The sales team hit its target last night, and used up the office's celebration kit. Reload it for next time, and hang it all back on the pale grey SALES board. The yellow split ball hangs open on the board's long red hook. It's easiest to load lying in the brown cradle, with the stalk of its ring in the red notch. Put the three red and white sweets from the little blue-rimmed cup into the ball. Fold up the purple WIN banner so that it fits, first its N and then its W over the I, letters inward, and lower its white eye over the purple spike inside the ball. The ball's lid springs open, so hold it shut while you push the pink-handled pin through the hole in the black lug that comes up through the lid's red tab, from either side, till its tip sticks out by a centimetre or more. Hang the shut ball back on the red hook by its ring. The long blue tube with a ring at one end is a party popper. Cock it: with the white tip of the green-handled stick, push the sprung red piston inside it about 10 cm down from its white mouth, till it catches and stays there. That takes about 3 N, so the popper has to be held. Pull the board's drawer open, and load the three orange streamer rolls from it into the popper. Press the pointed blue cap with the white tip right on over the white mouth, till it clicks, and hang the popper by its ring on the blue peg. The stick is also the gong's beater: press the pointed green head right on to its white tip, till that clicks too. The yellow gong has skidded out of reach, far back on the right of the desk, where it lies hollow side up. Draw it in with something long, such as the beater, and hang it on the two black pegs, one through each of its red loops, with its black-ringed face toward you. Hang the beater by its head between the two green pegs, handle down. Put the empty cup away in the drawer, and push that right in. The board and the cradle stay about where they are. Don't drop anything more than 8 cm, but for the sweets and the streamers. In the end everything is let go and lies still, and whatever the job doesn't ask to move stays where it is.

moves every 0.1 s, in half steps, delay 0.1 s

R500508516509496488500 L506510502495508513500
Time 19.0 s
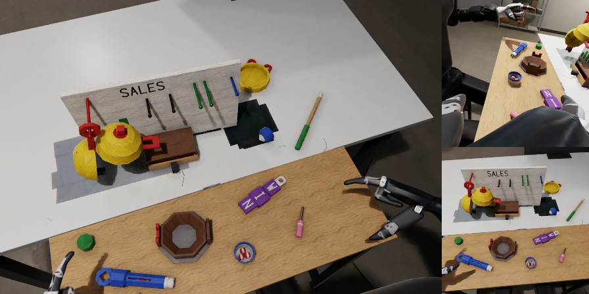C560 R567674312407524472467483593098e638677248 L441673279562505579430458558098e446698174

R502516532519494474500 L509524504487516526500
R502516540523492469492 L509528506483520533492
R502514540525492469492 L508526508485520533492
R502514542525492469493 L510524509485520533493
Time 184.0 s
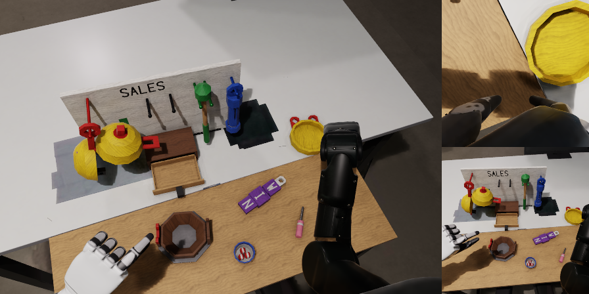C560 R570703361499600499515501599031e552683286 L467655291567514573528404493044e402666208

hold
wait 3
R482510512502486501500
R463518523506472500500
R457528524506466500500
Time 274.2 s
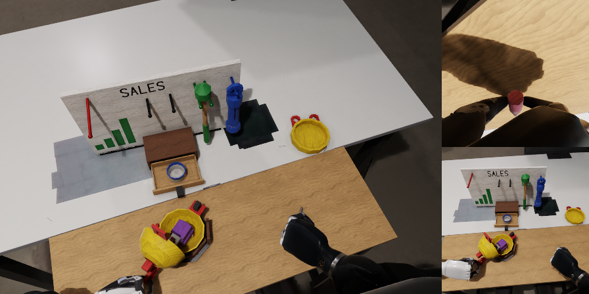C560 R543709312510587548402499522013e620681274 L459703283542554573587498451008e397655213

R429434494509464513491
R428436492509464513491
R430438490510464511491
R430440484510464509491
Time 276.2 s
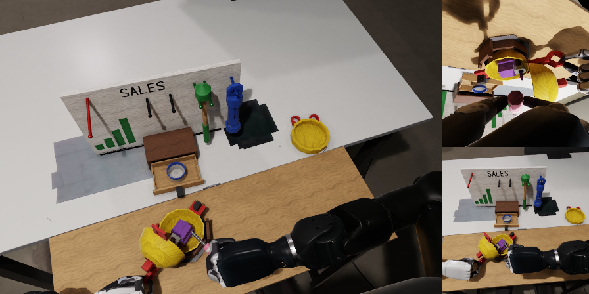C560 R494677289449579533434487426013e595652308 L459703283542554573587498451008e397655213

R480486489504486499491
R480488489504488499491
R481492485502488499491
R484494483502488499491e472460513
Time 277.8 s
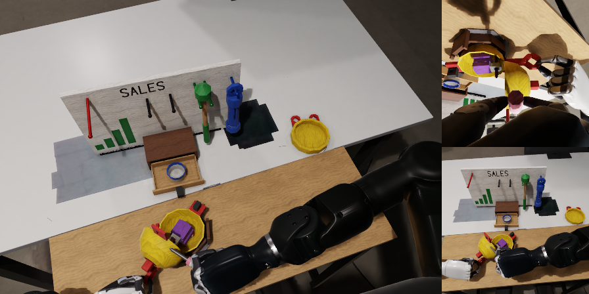C560 R487676283446580525448491415013e584636314 L459703283542554573587498451008e397655213

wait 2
R483498510
R468496519502498501491
R468498529
R474498530
R498500541e501468502
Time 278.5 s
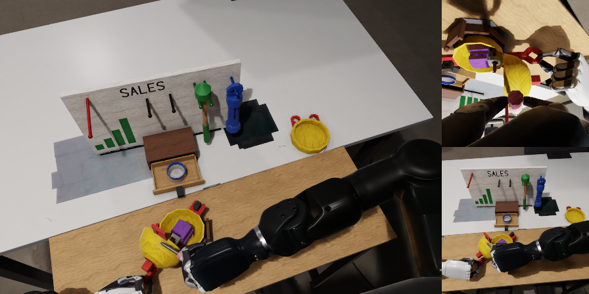C560 R482675287445580525449491415013e581635314 L459703283542554573587498451008e397655213

R519500546502500499491e520462501
R533508556507502496491
R533510562507504498491
R534520560505504497491
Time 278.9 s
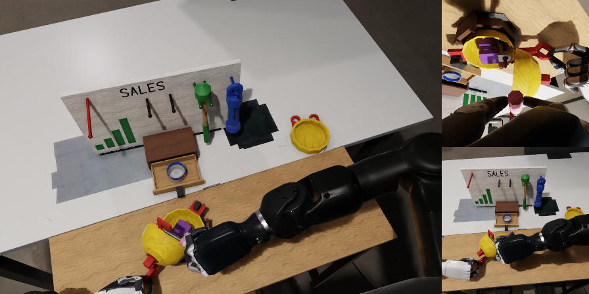C560 R484675294444579524450491414013e583630314 L459703283542554573587498451008e397655213

R534526559505506497491
R535534555503504497491e523488498
R534540550503504497491e517490498
R533544550505504495491
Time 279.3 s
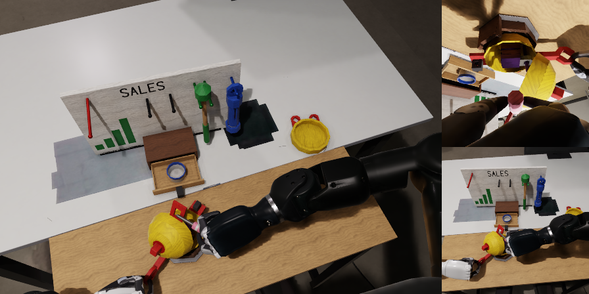C560 R489680303445579525450493414013e588630314 L459703283542554573587498451008e397655213

R530542543505504495491
R522528528
R519532522
R518534519
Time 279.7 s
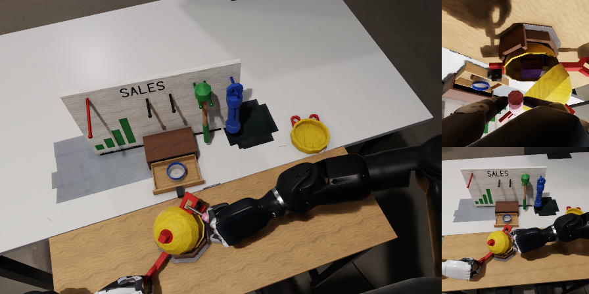C560 R493685309446580528449496414013e590630314 L459703283542554573587498451008e397655213

R519538522
R513526514
R512524509503502497491
R510524509
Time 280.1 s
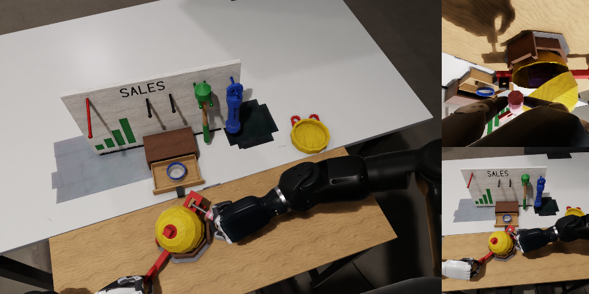C560 R495690312447580529449497414013e591633313 L459703283542554573587498451008e397655213

R510524509
R509522506
R509522504
R509522504
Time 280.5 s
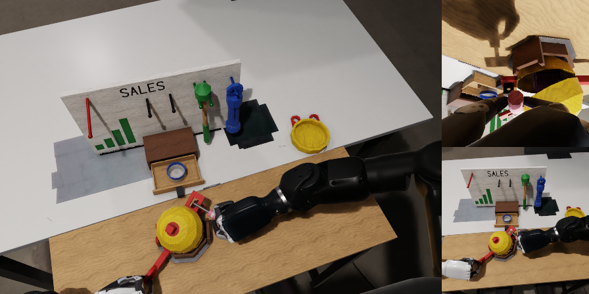C560 R496693313447579530448498414013e591634313 L459703283542554573587498451008e397655213

R509522504
R507516504
R506512502
R504508501
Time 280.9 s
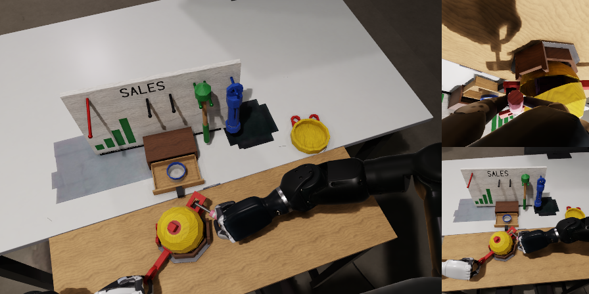C560 R497695314447580530448498415013e591636313 L459703283542554573587498451008e397655213

R504508501
R504508501
R504508501
R502506499
R502504499
hold
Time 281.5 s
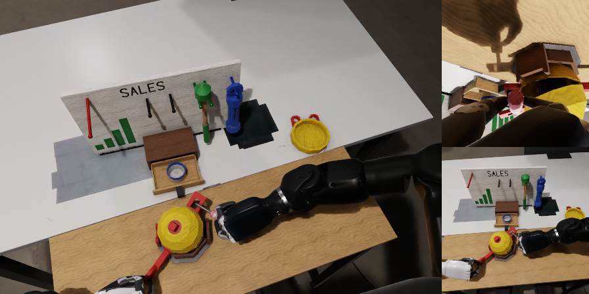C560 R497695314448580530448498415013e591636313 L459703283542554573587498451008e397655213

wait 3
R507508498
R513514497501498498491
R513520497
R508518502
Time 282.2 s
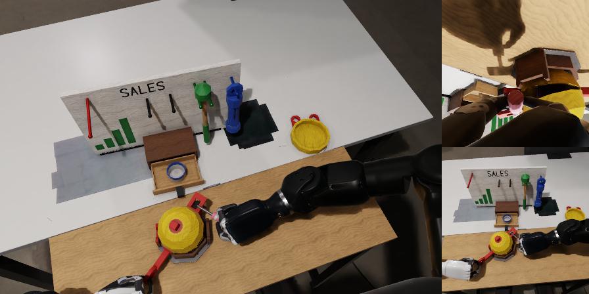C560 R498697313448580530449499414013e592637313 L459703283542554573587498451008e397655213

R505518503
R503516503
R501516502502500501491
R499516502
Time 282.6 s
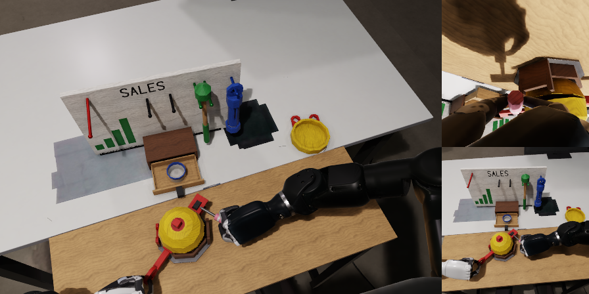C560 R499701314448580530449499414013e592639312 L459703283542554573587498451008e397655213

R500514500
R498506499
hold
hold
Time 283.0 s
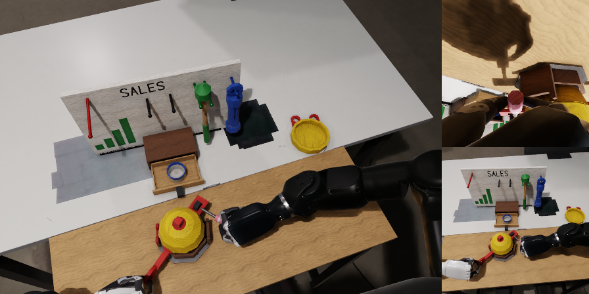C560 R500703314448580531449500414013e592641312 L459703283542554573587498451008e397655213

hold
R493500502
R488500505
R486498507
R485496509
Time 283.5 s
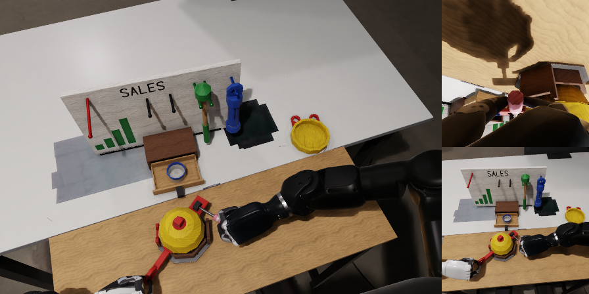C560 R498703315448580531449500414013e591641312 L459703283542554573587498451008e397655213

R488496507
R488496507
R486496507
R488496505
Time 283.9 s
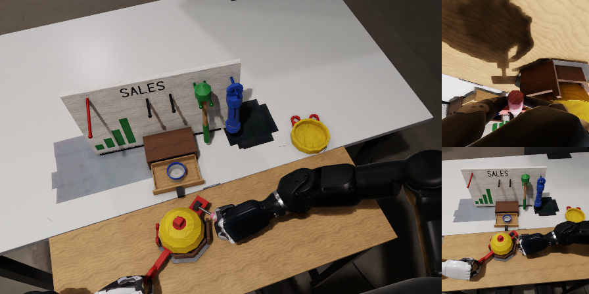C560 R497703316448580531449500414013e589641312 L459703283542554573587498451008e397655213

R486496507
R486496507
R488496505
R488496507
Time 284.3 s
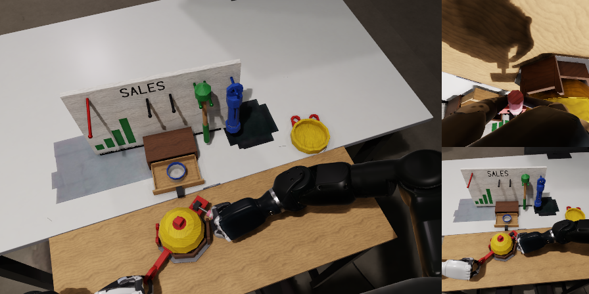C560 R495703317448580531449500414013e587641313 L459703283542554573587498451008e397655213

R485496509
R486496507
R491496502
R496496501
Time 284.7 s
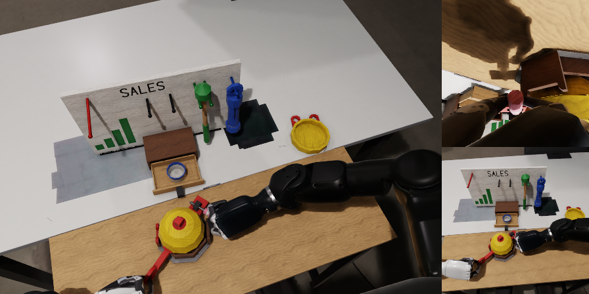C560 R493703318448580531449500414013e585642313 L459703283542554573587498451008e397655213

R498496501
R498496501
R498496499
hold
R498498499500500500517
R499498502500500500517
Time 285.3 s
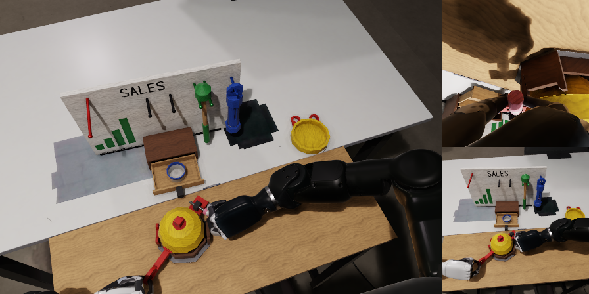C560 R493703318448580531449500414013e585642313 L459703283542554573587498451008e397655213

R500498500500500500509
R500498500500500500505
hold
hold
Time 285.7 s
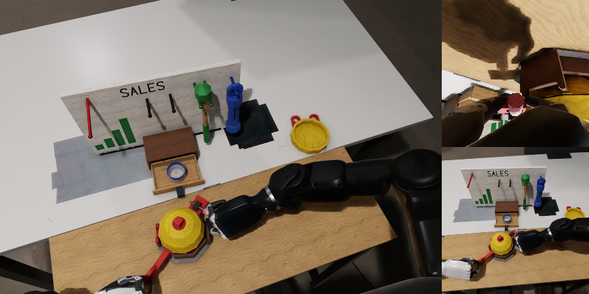C560 R493703318448580530449500414019e585641313 L459703283542554573587498451008e397655213

hold
R514478493
R529456485
R538450497500506500500
R540454513498514501500
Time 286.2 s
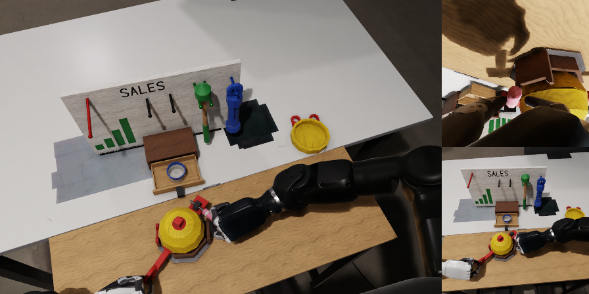C560 R495699315448581529449499414019e588638313 L459703283542554573587498451008e397655213

R532472521498516501500
R522488520498514501500
R514494518498512501500
R511494515498512501500
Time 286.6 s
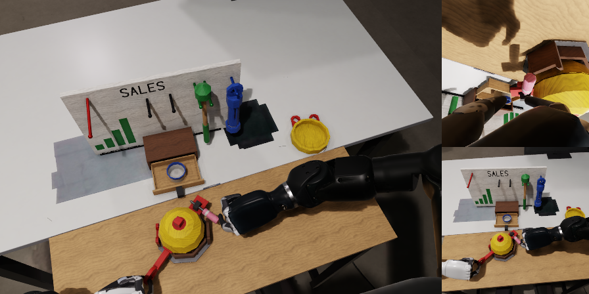C560 R500694318451581532442497419020e594634312 L459703283542554573587498451008e397655213

R511496515498512501500
R513496514498512501500
R512498511498510501500
R506498508
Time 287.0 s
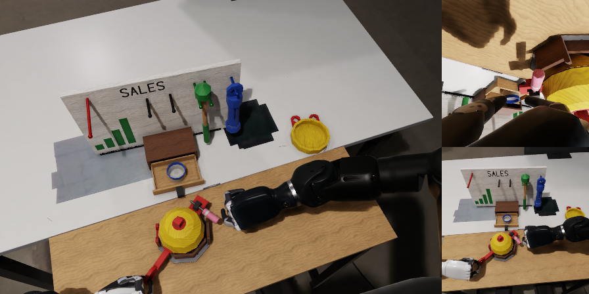C560 R502693320453581534436495423020e597634312 L459703283542554573587498451008e397655213

R503500505
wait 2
R513496520495516503500 L501480502487500509496
R527494538489530503500 L501460504473500516496
R536494544487536503505 L508438519472496520496
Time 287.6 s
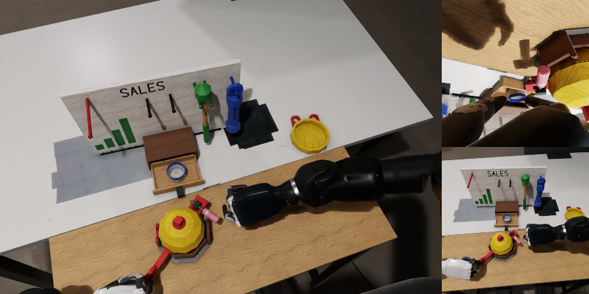C560 R504692323455582535430492429020e599635311 L459701283540560569588497452008e397652215

R538496543489538503505 L518430527477490519496e489400567
R534496536491532504505 L527426538486488515496e496378580
R532500529491526504500 L525422546492488516496
R526500525491524502500 L528422551496488514496
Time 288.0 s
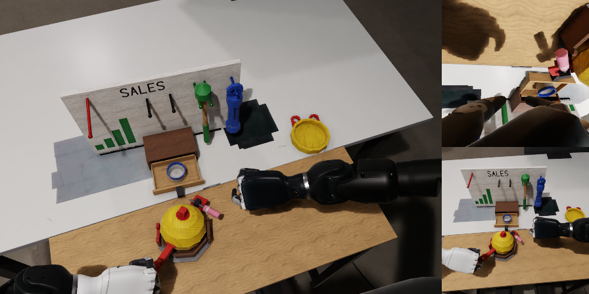C560 R510691331461584539416485449021e605635309 L463692286527578557592496461008e396636226

R526500525491526502500 L534422550497486512496
R528498526491526502500 L542424546491484510496
R526500521493522502500 L538434537494490509496e532414558
R527500524493524502500 L537432539494490509496
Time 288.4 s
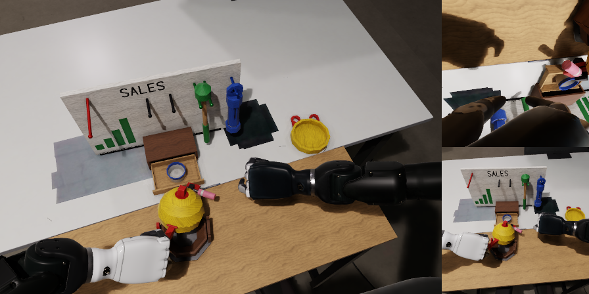C560 R515691336467586540408481466021e608636308 L467681293514585551597499476008e399619238

R528500526491528504500 L538428543490484508496
R524500521493522502500e518522488 L534440536495490505496
R527502522491524502505e521528485 L532440537495486505496
R533506523487532503505 L532440537484476504496e552422538
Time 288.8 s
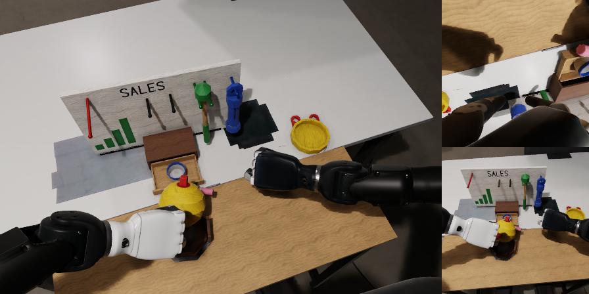C560 R519690342472587541404478483022e611638306 L473671299505590544599501487008e406606247

R540510527486536505505 L532434543484476506496e564410541
R538506528488536505500 L531430549488476507496
R539508527487536503500 L523434547488476505496
R537506524487534503500e513542483 L520444540485474500496e580408519
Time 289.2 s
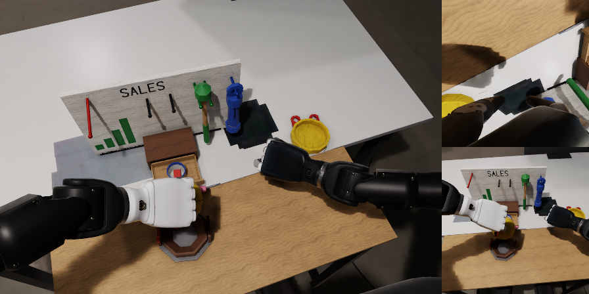C560 R527691348480590539404475510023e614642304 L477661306496596529600502508008e417592253

R537506524489534503500e511550480 L513448538485474500496
R538514520486536505500 L511448538487474503496
R535520515486534505505 L505454536493470504496
R516508508493518504505e499536487 L505470520497484503496
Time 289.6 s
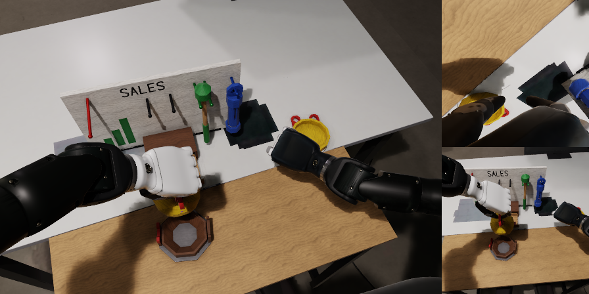C560 R535692353488593535410475537023e615648301 L479653313493599515595502530008e431578256

Re499530489 L502488507e477522502
R495508495 Le468528502
R499508498 L504498501
hold
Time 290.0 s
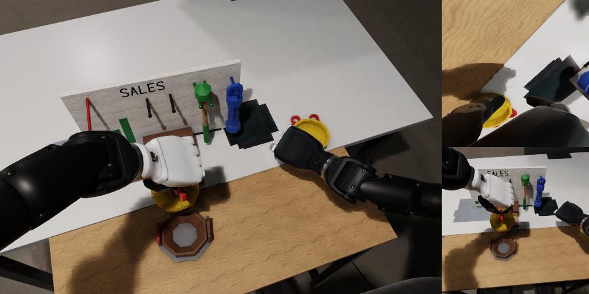C560 R537692354488594533413474542024e615652300 L480651314490599514594504535008e431577256

L501496502
L504496501
L504496501
hold
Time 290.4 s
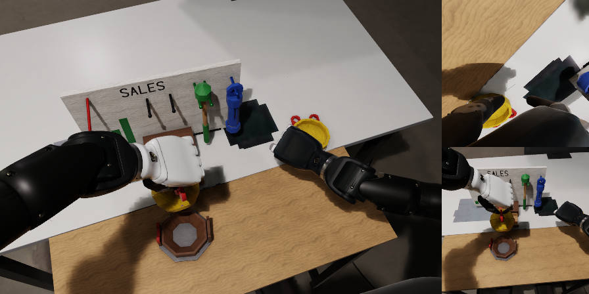C560 R537692354488594533413474542024e615652300 L480651314491599514594504534008e431578257

hold
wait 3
R511502505496512501500 L494492507495492497496
R524504510493524502500 L492484514487484495496
R528504513491528504500 L491480520484480490496e431616526
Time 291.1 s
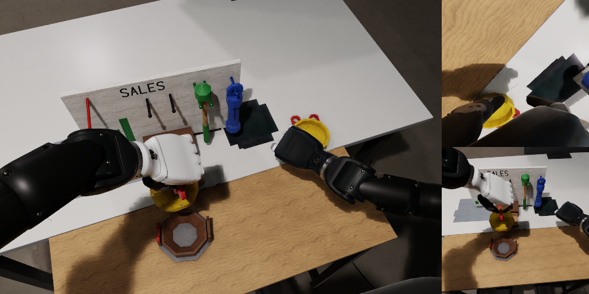C560 R538693355490594533415475547024e615653300 L479649315489599512592506538007e429581257

R528506511489528503500e491540487 L494486521484480483496
R531508514488532505505e486554482 L487498519480474480496e478568521
R534518513486534507505 L482496520481470487496e495532513
R536522512484536506500 L482492522483468487496
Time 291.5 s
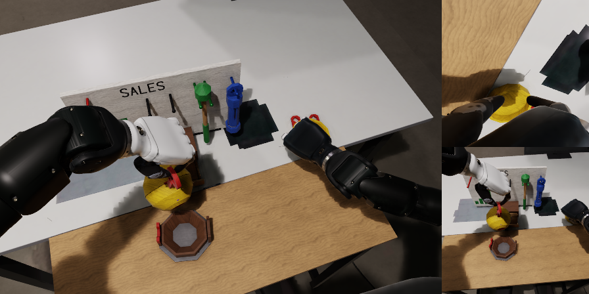C560 R545693358495596528428477565025e613659298 L476646319495600499585504552007e421595261

R536516513486536507500e470560482 L479492524485468488496
R534520511486536507500 L476496521485468488496
R533526507484536506500 L472500520485466488496e491522504
R535522509486536507505e462546486 L466504518487466488496e485528500
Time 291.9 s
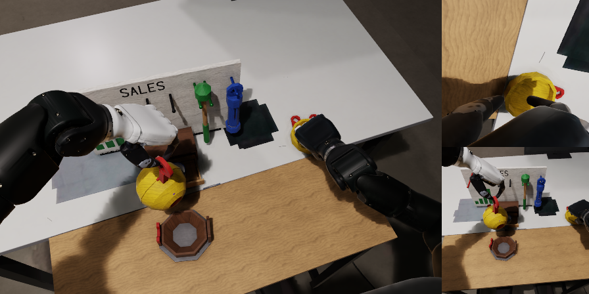C560 R554696362499598520448483583025e608668295 L470644323504599489572505570007e420598261

R535518509487536509505e460544486 L469506517490466483496
R534526505485536509505 L461508515488466484496
R534528505486536507500 L457508514488466484496
R536524505486536507500 L455508515491466485496
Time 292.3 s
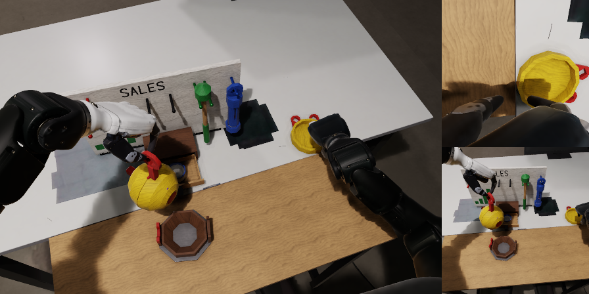C560 R563700364501599512472489595027e601675293 L464645327517597483554505584007e417602260

R534522505486536507500 L453512513492466483496
R518514503490520506500 L451514512492464481496
R498506499497506505500 L451514514494464482496
R496500499 L449514514494464484496
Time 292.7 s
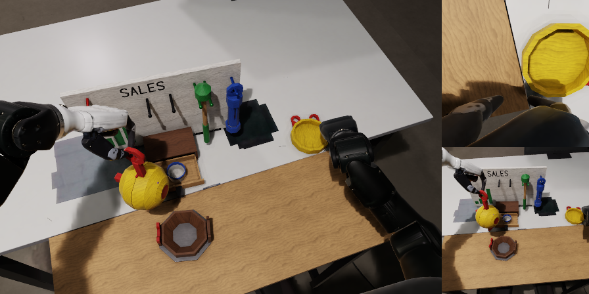C560 R569703365500600505490495599027e596678293 L454647329531594484533505594007e414605257

L449516512494466484496e477530484
L449516512498466483496e476530479
L450518510499464481496
L452518508498466483496
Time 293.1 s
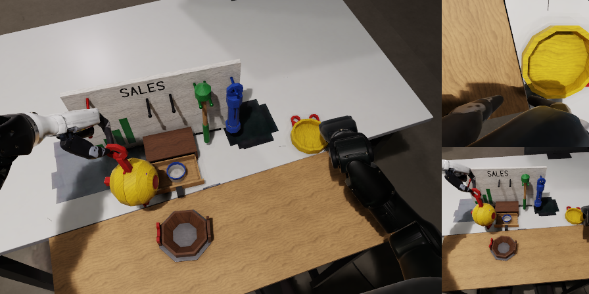C560 R569703365499600505490495599027e596678293 L444649332544589491510505599007e410609254

L461514506499474487496
L472512505501480490496
L485506502500488492496
L487504503500490492496
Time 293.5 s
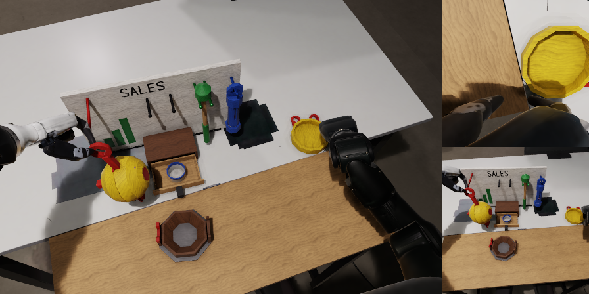C560 R569703365499600505490495599027e596678293 L436652334551586499493505600007e407612250

L488504505500488492496
L486504505502488494496
L487504503502490494496e498490493
L489502503500490494496e500488494
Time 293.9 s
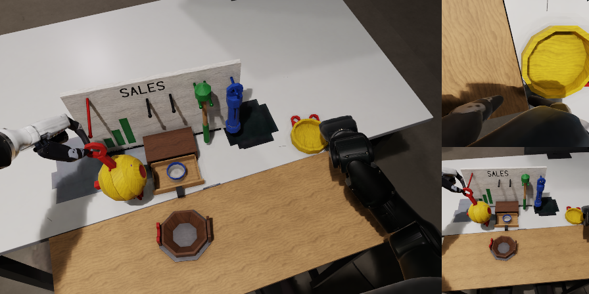C560 R569703365499600505490495599027e596678293 L434653334555583503486506599007e406613249

L489500503501490496496
L492496506501492496496
L495498503
hold
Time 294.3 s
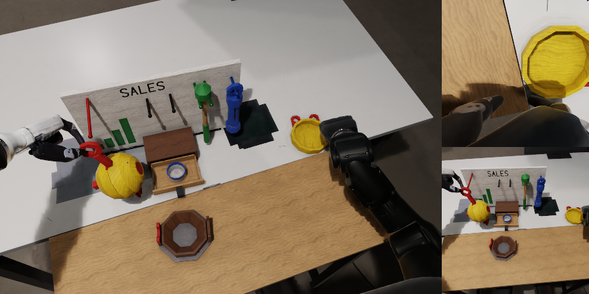C560 R569703365499600505490495599027e596678293 L431653335556582506481506598007e405612248

L506500500
L506502500
L504500499
hold
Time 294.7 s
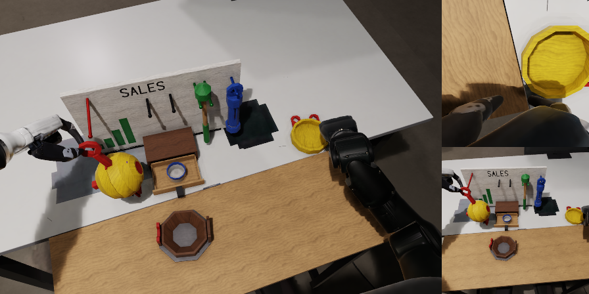C560 R569703365499600505490495599027e596678293 L431653335557582506480506598007e405612248

hold
L503500505502500509496
L502500509503500521496
L503498513505500528496
L507494514506502526496
